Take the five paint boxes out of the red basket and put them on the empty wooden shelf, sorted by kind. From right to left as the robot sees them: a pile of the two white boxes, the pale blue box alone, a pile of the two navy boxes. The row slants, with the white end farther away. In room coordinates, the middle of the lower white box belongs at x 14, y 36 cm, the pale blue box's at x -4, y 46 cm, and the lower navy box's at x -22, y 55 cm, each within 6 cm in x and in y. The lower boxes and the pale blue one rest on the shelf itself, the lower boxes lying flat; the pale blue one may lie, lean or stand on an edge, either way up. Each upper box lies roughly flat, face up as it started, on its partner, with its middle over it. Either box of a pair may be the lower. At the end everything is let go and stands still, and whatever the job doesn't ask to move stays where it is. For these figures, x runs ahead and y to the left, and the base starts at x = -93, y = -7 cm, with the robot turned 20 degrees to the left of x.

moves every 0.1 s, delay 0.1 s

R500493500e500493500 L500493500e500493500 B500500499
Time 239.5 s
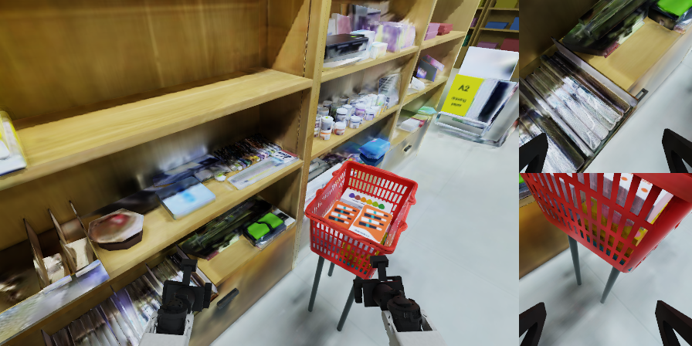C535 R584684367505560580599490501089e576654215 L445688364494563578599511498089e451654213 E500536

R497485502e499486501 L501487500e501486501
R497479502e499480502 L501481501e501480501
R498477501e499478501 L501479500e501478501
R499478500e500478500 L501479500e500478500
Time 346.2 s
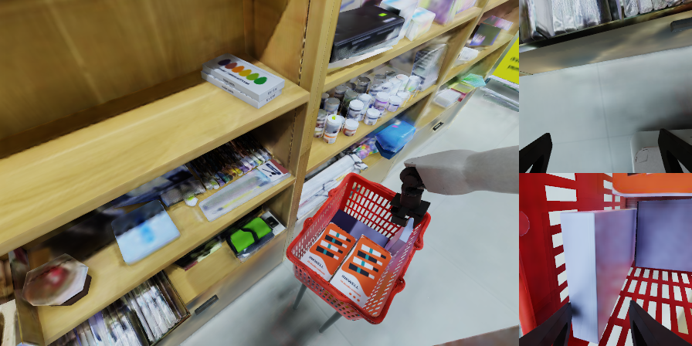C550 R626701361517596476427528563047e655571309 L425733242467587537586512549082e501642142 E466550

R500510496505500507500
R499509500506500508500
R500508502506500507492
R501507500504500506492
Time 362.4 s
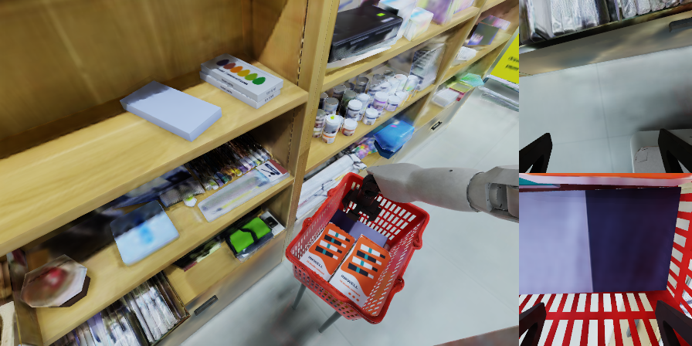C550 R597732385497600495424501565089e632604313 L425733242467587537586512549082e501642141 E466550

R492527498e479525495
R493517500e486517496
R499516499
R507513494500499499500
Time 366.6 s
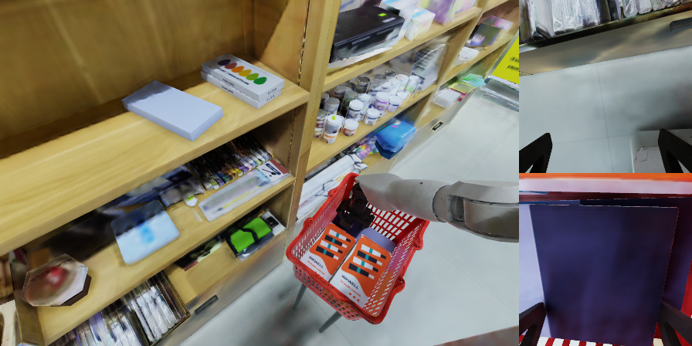C550 R596741383504599487425512565090e620614314 L425733242467587537586512549082e501642141 E466550

R507502498
R507502498
R506502498
R506502498
R505501498
R505501498
R504501498
R504501498
R504501498
R506498500501499498500
R509495503503499496500
R512489504503499496500
R513484503503499497500
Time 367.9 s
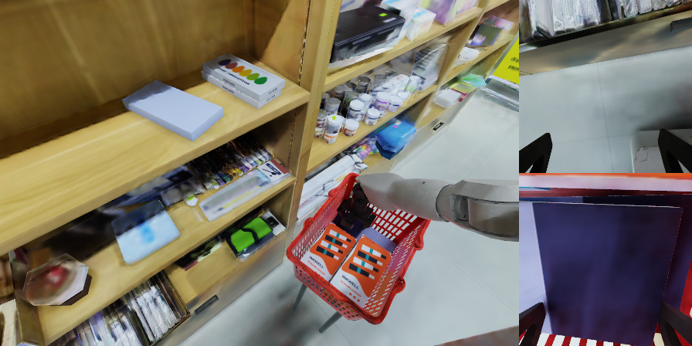C550 R597739383506599490424511564090e623611314 L425733242467587537586512549082e501642141 E466550

R514476500500500496500
R513471498498500495500
R516466495497500495500
R519463491497500495500
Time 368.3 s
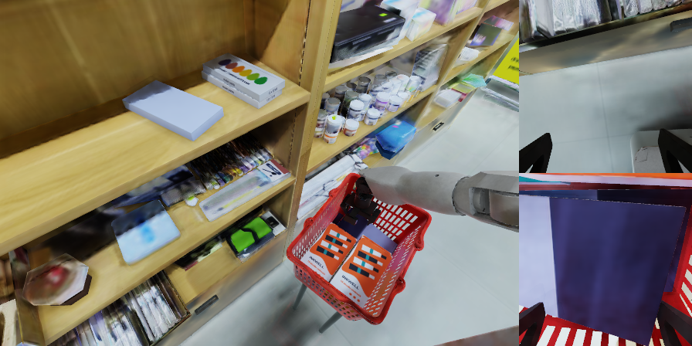C550 R599728383510599489424515563091e631603314 L425733242467587537586512549082e501642141 E466550

R525462488497501496500
R529463485496501496500
R530469483495501495500
R526474483495500494500
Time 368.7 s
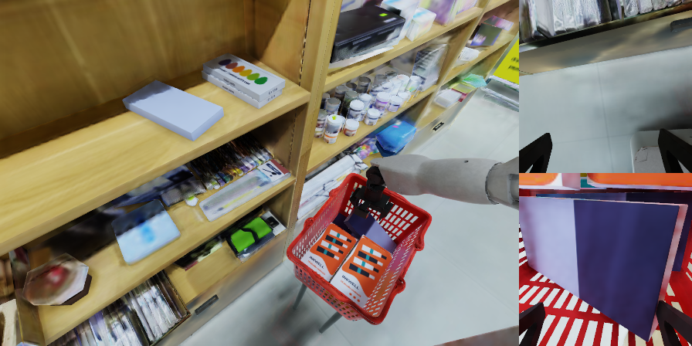C550 R606712379512598484425520563091e641592314 L425733242467587537586512549082e501642141 E466550

R523482482494500494500
R520485480494500494500
R520488480494500495500
R520489480494501495500
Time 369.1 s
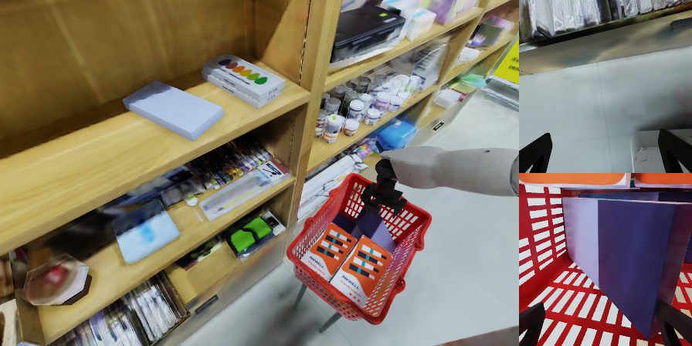C550 R612704374517596478426528562091e647584313 L425733242467587537586512549082e501642141 E466550

R521491480495501495500
R520492479495500495500
R516496480495500496500
R511500482496500497500
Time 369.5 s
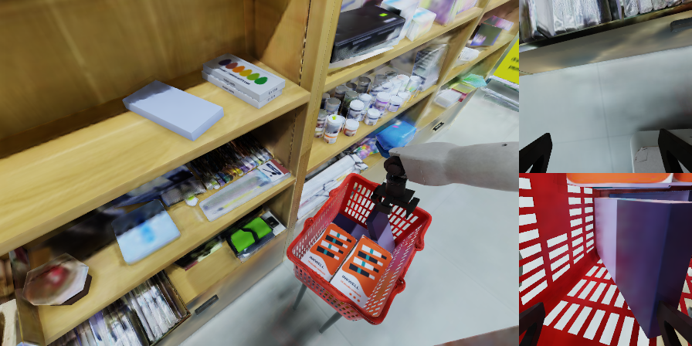C550 R620697369523593473429535561091e650578312 L425733242467587537586512549082e501642141 E466550

R507502485497500498500
R503504487
R502505488
R501505488498499499500
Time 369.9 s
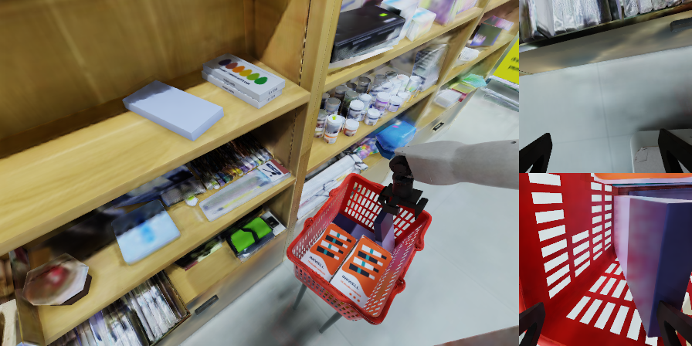C550 R624696367525592471430538560091e652575311 L425733242467587537586512549082e501642141 E466550

R501506488
R500506488498500500500
R497507490
R496508491
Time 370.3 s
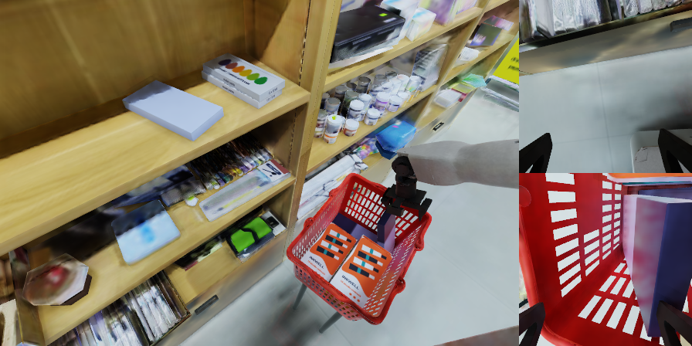C550 R626695365527591470431540560091e653574311 L425733242467587537586512549082e501642141 E466550

R495508492
R494507493
R494507493
R500500500500500500500
hold
R498502499
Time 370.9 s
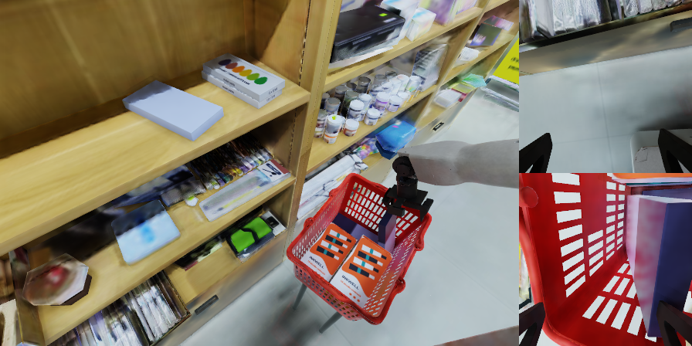C550 R627694365528591469431542559091e653573311 L425733242467587537586512549082e501642141 E466550

R495504500
R493505499
R493505499
R493505500
R492505499
R493505499
R493505500
R492505499
R493505499
R498502487499500502500
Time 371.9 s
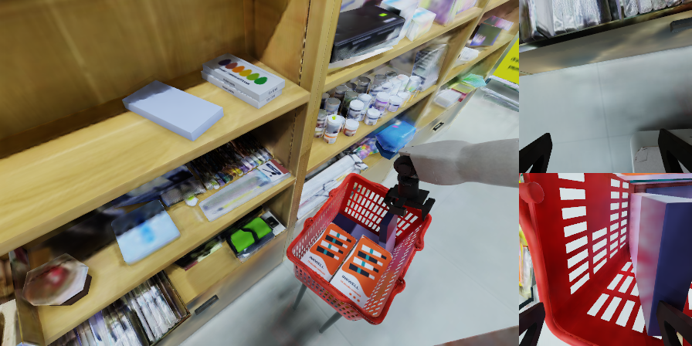C550 R628694365529591469431542559091e654572310 L425733242467587537586512549082e501642141 E466550

R501500478498500502500
R504500477498500501500
R503503482
R501505488
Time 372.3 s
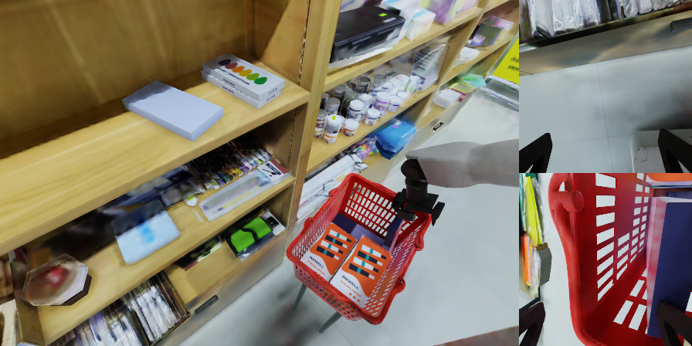C550 R633692357531589466432545558090e656567309 L425733242467587537586512549082e501642141 E466550

R500505491
R500505493
R495505496
R493505497501500503500
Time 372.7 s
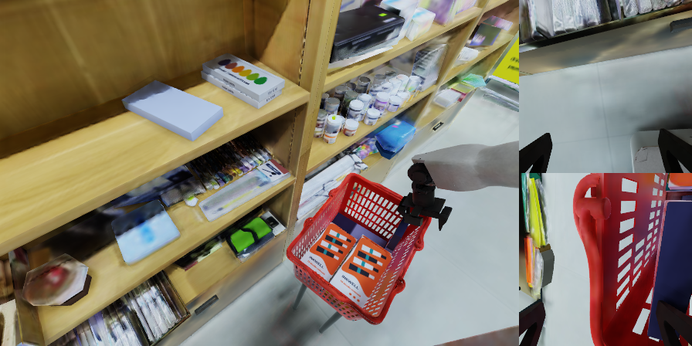C550 R636691354531589465432546557090e657564308 L425733242467587537586512549082e501642141 E466550

R493506497501500503500
R494506496501500504500
R494506496502500504500
R494506497502501503500
